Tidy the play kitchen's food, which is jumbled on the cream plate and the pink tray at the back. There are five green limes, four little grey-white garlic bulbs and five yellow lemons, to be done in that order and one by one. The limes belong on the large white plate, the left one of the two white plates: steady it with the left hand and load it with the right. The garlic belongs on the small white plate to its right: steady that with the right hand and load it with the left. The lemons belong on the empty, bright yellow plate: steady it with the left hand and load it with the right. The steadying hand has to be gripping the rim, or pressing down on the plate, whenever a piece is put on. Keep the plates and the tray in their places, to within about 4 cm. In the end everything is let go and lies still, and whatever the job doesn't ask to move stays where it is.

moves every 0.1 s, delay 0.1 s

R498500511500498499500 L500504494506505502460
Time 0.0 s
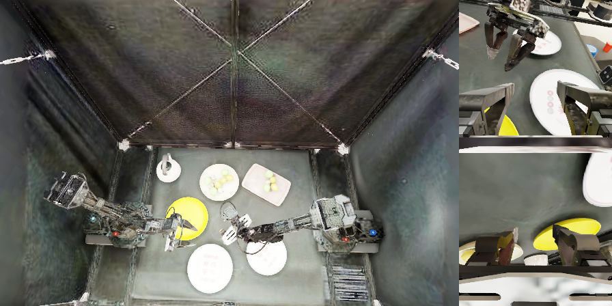C563 R492798310447578533430481431054 L464780294590541487506518598053

R495499521500495497500 L500509487512511504460
R493499534500493495500 L500510482516515505460
R490495541499493495500 L503507481517516504479
R488494542498492495500 L504505482517516503495
R487493541498491495500 L504505482516516502500
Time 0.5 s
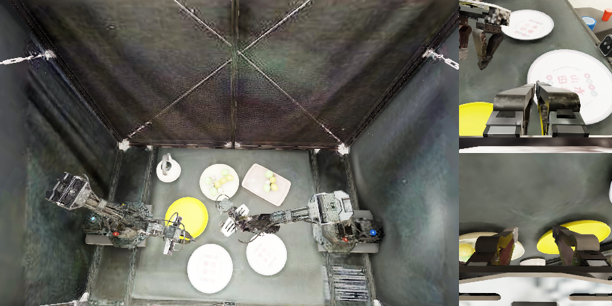C563 R491799323451583527440489421054 L463786290583552481525497597000

R486493540498490495500 L504504484516516502500
R487493540498490495500 L504504484516516502500
R487493540498490494500 L504503484516517502500
R487492541498490495500 L503504484515517502500
R487491541498490495500 L504503485515517501500
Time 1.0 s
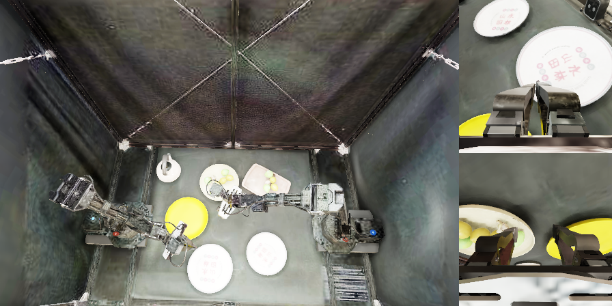C563 R487799339458589517456497410054 L463791284574563476548476584000

R487492541498490494500 L504503486515517501500
R487492541498490495500 L504502486515517501500
R487491541499491495500 L504502486515518501500
R488490541499492496500 L504503486514518502500
R488490541499493497500 L504502486514517501500
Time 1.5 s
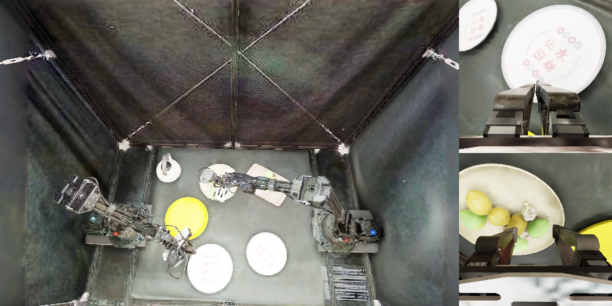C563 R484799356467594510473500404054 L462795280563573474569461561000

R490490528499496500500 L504499490509512500500
R493490515 L504500490509512500500
R494490506 L505501488511515500500
R494490502 L505502486512518501500
R494490502 L505503486512518501500
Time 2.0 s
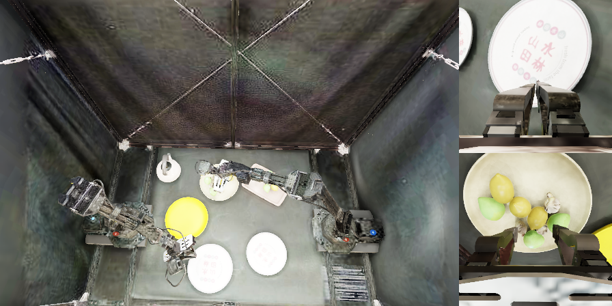C563 R483799363469595508476500403054 L462798277556579475581455538000

R494490502 L504503486512518502500
R496491502 L503504486511518502500
R498494502 L504503485511517502500
R499496502 L504503486509515501500
R499495501 L504501487507512501500
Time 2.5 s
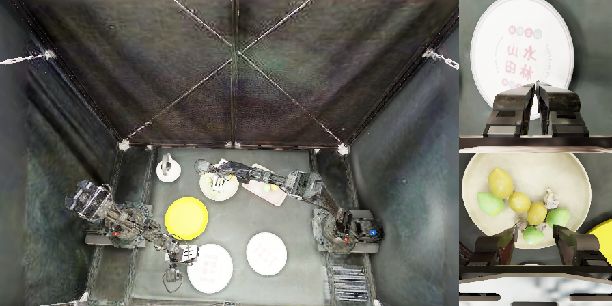C563 R481798363467594507476499403054 L462803273544587477589456505000

R500497501 L505500489505510500500
R500497501 L504499490505509500500
R500497501 L504499490505509500500
R500497501 L505499489504509500500
R500498501 L505498490503508500500
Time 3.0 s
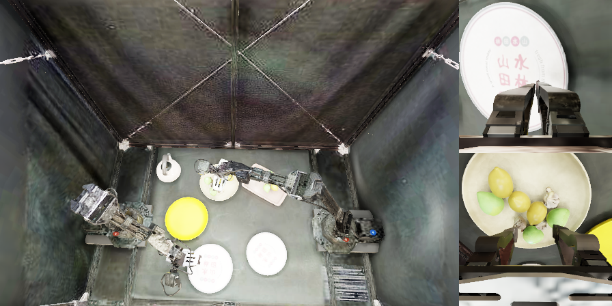C563 R481798363467594507476499403054 L462806271537591480590459485000

R500497501 L504496492501504499500
R500498501 L504494494
L504493494
L505493495
L505493495
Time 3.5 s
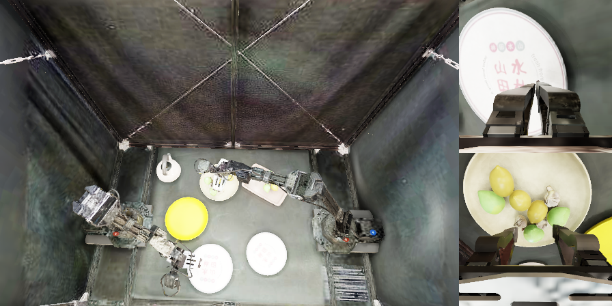C563 R481797363467594508476499403054 L462807270536591481590460480000

L503494496
L502495496
L502497498
L502498499
L500499500
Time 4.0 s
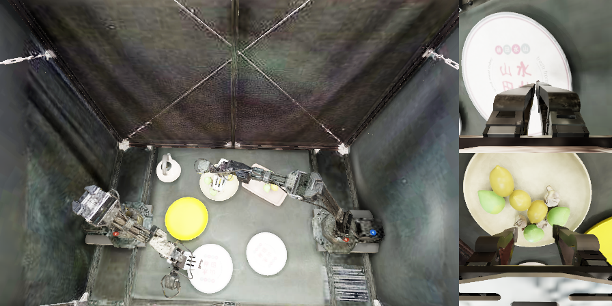C563 R481797363467594508476499403054 L463805269537591480589459481000

hold
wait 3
R490504504 L502507498
R480509509 L505514495
R479517509500500498500 L504516496
R483522507 L503514498
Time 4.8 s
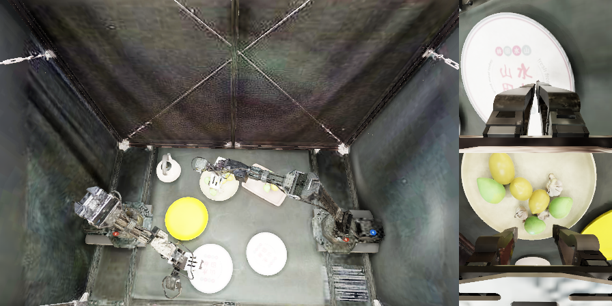C563 R476796366466594508476500403054 L464808268538590480589459481000

R487523504 L501511499
R489523502 L500510500
R493525501 L498508501
R494525500 L496508502
R494526499 L494508503
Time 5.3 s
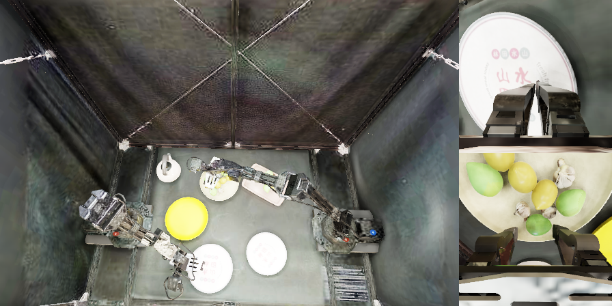C563 R472803368467594508476500403054 L465810267539590479589458481000

R494526499 L492509504
R496520498 L490511506
R498514497 L489512507
R498510497 L490511506
R498509497 L492509505
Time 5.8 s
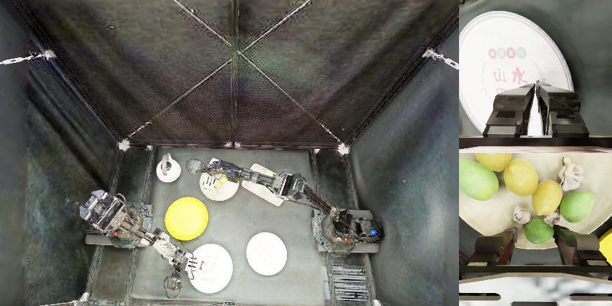C563 R470807369467594508476500403054 L464812268540589478588456482000

R499507496 L492509504
R499504496 L492508505
R499502497 L492508505
R499502498 L492509505502500502500
R500501500500500500460 L493508505
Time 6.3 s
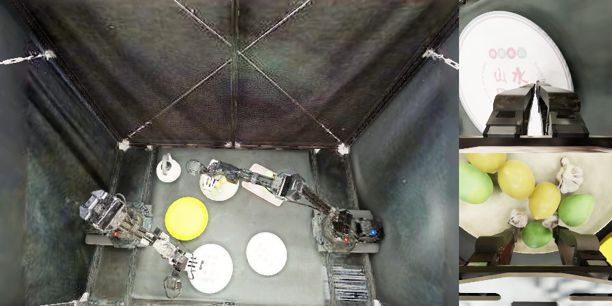C563 R470809368467594508476500403054 L464812268540589478588456482000

R501500501500500500460 L493508504502501502500
R500500500500500500460 L493507504502501502500
R500500500500500500460 L493507504502501503500
R501500501500500500460 L493507504502501503500
R503490500 L493507504
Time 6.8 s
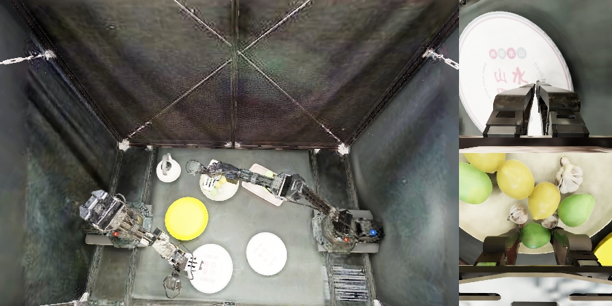C563 R470809368467594508476500403040 L464812267540589478588456481000

R505482499 L492508505502500503500
R505481499 L493508505
R503476499 L494506504
R504477500 L494507504
R504478499 L494506504
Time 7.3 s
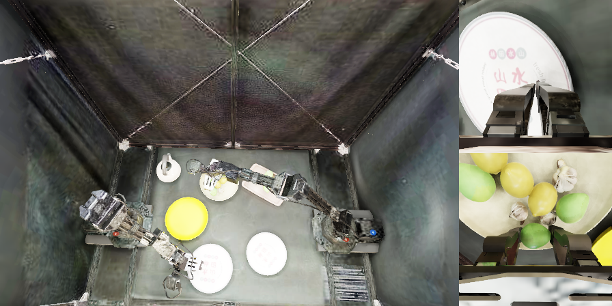C563 R471805367468594508476500403040 L464812267540589478588456481000

R504480499 L494507504
R503481499 L494507504
R504482500 L494506504
R503482499 L494507504
R503482499 L494507504
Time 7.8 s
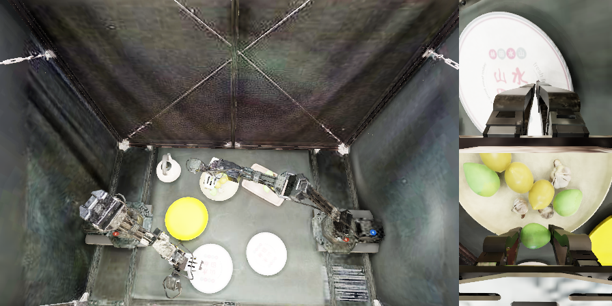C563 R472800367468594508476500403040 L464812267540589478588456481000

R503485499 L494506504
R502488499 L494506504
R501490500 L494506503
R502491501 L494507504
R501490500 L494506504
R501491501 L494506504
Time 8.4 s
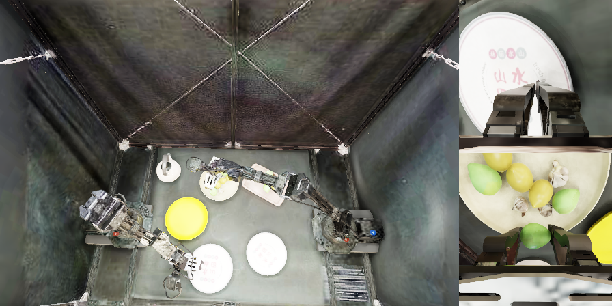C563 R472799367468594508476500403040 L464812267540589478588456481000

R501494500 L494507504
R501497501 L494507504
R501499501 L494506503
L494507504
L494506503
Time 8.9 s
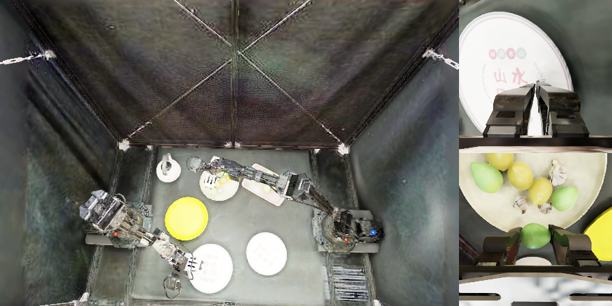C563 R473797367467594508476500403040 L464812267540589478588456481000

L494506504
L494506503
L494507504
R504498487500499500490 L494507504
R508497474 L494506504
R507496463500497502490 L494506503
R505498457500495502490 L494507504
R505500456500495502490 L494506504
R505501457500496501490 L494506504
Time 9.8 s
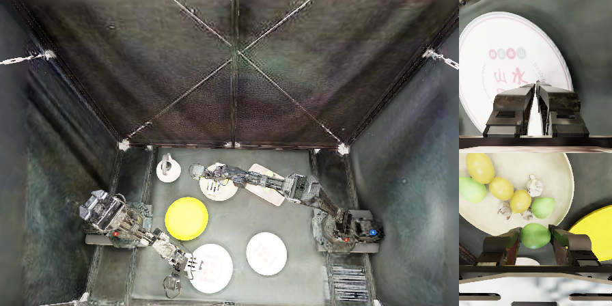C563 R477795354465594507479500402040 L464812267540589478588456481000

R505502458500495501490 L494507504
R505503458500495501490 L494506503
R504504457500495501490 L494506504
R504504458500495501490 L494506504
R503504457501494502490 L494506504
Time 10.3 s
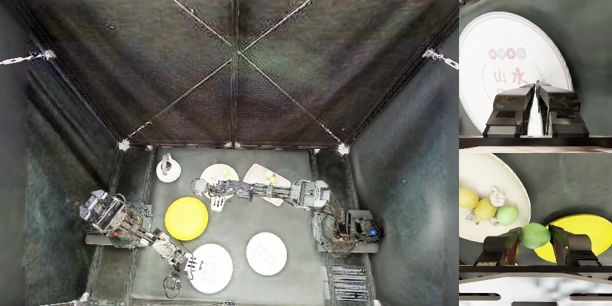C563 R479794338463593505484499401040 L464812267540589478588456481000

R503505458500495501490 L494506504
R502505458500494501490 L494506504
R502506458500494501490 L494506504
R503507458501495501490 L494506504
R503507457501495501490 L494506504
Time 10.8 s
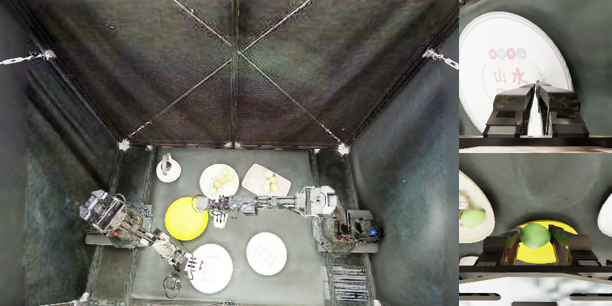C563 R480794319460591502492499400040 L464812267540589478588456481000

R502506457500494502490 L494506504
R502506458500493502490 L494506504
R503506459500494501490 L494507504
R503507458500494501490 L494506504
R503507457501494501490 L494506504
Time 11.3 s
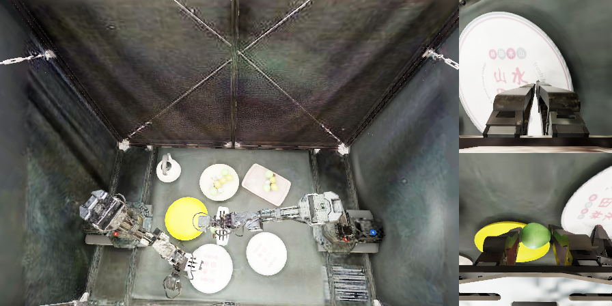C563 R481794302457590499500498400040 L464812267540589478588456481000

R503507457501494501490 L494506504
R502506457501494501490 L494506504
R503507458501494501490 L494506504
R504508457501495501490 L494506504
R503509458501495501490 L494507504
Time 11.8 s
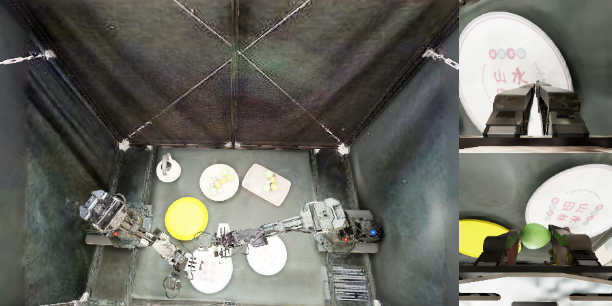C563 R482794284454589496506499400040 L464812267540589478588456481000

R503509458501495500490 L494506504
R503511458501494500490 L494506504
R500515458501494500490 L494506504
R498517458501495500490 L494506504
R494522461501496500490 L494506504
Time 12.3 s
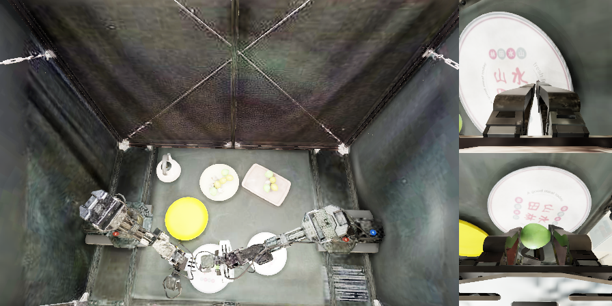C563 R484794267452587493512499401040 L464812267540589478588456481000

R492525467501496500490 L494506504
R492524475501497499490 L494507504
R491524484 L494506504
R491523488 L494507504
R492522490 L494507504
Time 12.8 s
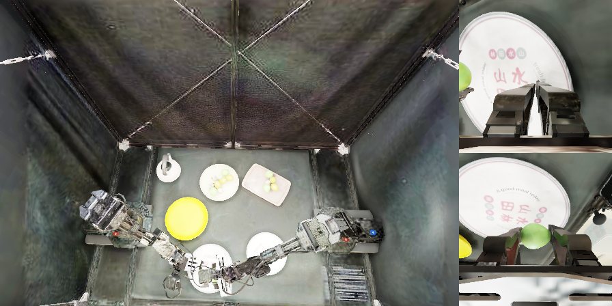C563 R481799258452587492514499401040 L464812267540589478588456481000

R493521491 L494506504
R496518492 L494506504
R497517493 L494507504
R496517492 L494507504
R495518493 L494507504
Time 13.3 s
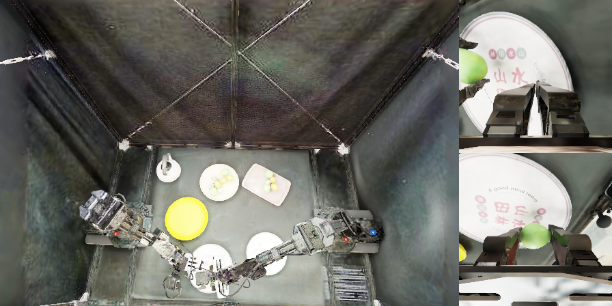C563 R478803257452587492514499401040 L464812267540589478588456481000

R495518493 L494506504
R497516493 L494506504
R498513494501498500514 L494506504
R500512494501498500510 L494507504
R500511494500498499508 L494506504
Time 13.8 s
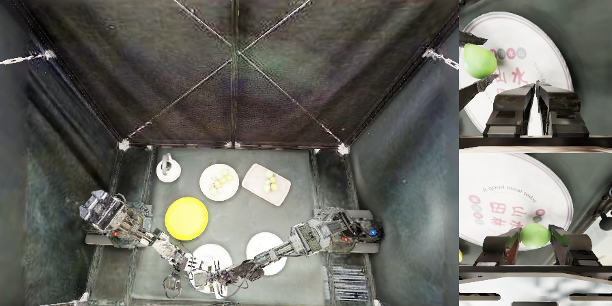C563 R476805256451587492515499401049 L464812267540589478588456481000

R501512495 L494506503
R501512496 L494506504
R501508496 L494506504
R500504497 L494507504
R500503498 L494506503
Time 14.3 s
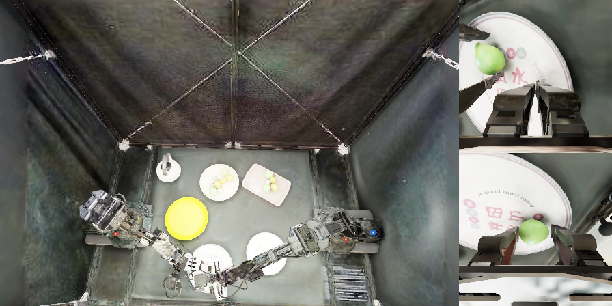C563 R477808255453588491516499401049 L464812267540589478588456481000

L494506504
L494506504
L494506504
L494506504
L494507504
L494506504
L494506504
L494506503
L494506504
L494506504
L494506504
L494507504
R502489501 L494506504
R505478502 L494506504
R512471509 L494506504
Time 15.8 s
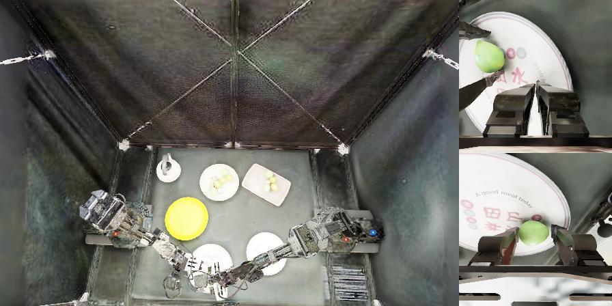C563 R477807255453588492516499401049 L464812267540589478588456481000

R518466516501499500500 L494507504
R524473525501498499500 L494507504
R526481531501498498500 L494506504
R527487535501498497500 L494506504
R527491535501497497500 L494506504
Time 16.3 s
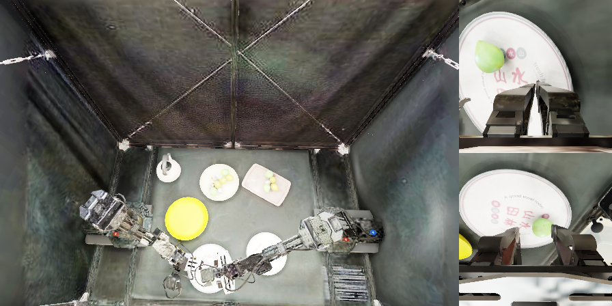C563 R486798264456589491521501402049 L464812267540589478588456481000

R528493533500497497500 L494506504
R528495533500497497500 L494506504
R529497533501497497500 L494506504
R529498534501497497500 L494506504
R529498533501497496500 L494506504
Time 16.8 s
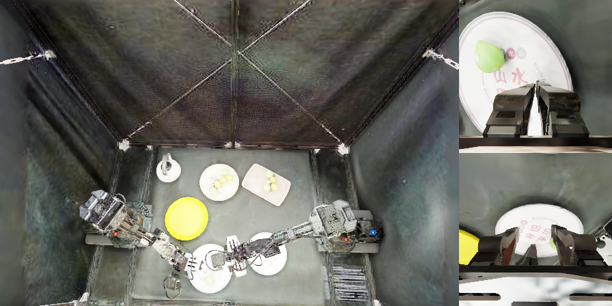C563 R498797277460591490529502404049 L464812267540589478588456481000

R529499534501497496500 L494506504
R530499533501496495500 L494506504
R531500533501496495500 L494507504
R531501533501497495500 L494506504
R530501533501497495500 L494507504
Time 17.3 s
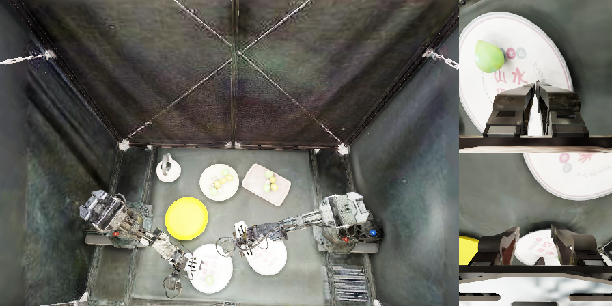C563 R509796291466594489537503407049 L464812267540589478588456481000

R531502532501496494500 L494507504
R532501532501496494500 L494506504
R533502532501496494500 L494506504
R532502532501496494500 L494506504
R532503531501497494500 L494507504
